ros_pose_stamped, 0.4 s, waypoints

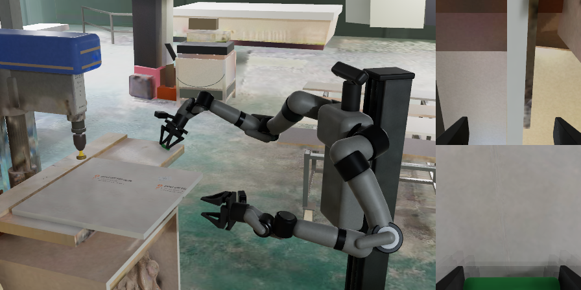R 572 -473 22, 59 20 -78, 31 -95 -1, 54. L 537 90 16, 82 -57 -1, 0 1 -100, 49. Base. Camera 835 1438 718, -23 -91 -34, -97 24 0
right_pose: {position: {x: 0.5725, y: -0.4735, z: 0.0223}, orientation: {x: -0.932, y: -0.145, z: -0.327, w: 0.058}}
right_gripper: {position: 0.0541}
left_pose: {position: {x: 0.5368, y: 0.0902, z: 0.0163}, orientation: {x: -0.330, y: 0.628, z: -0.623, w: 0.330}}
left_gripper: {position: 0.0489}
base: {forward: 0.0000, left: 0.0000, turn_left: 0.000}

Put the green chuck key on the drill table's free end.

right_pose: {position: {x: 0.5740, y: -0.4744, z: 0.0199}, orientation: {x: -0.932, y: -0.146, z: -0.326, w: 0.053}}
right_gripper: {position: 0.0132}
left_pose: {position: {x: 0.5369, y: 0.0905, z: 0.0162}, orientation: {x: -0.330, y: 0.628, z: -0.623, w: 0.330}}
left_gripper: {position: 0.0495}
base: {forward: 0.0000, left: 0.0000, turn_left: -0.001}
